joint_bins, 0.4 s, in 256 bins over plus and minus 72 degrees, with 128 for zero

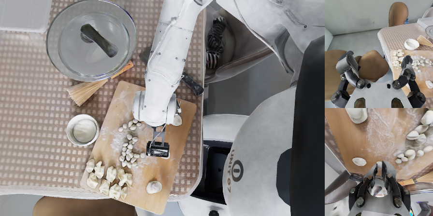R joints 1 -54 -30 -111 -26 -10 63, 293 -129 35, 1 0 -100, 100 8 1, 11. L joints 127 -79 -94 -136 78 -3 -15, 357 247 209, 96 -14 -24, -15 -99 0, 120. Camera 252 6 910, 3 -20 -98, -99 -15 0

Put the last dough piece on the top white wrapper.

125 135 121 112 119 140 129 22 128 128 128 128 128 128 128 255
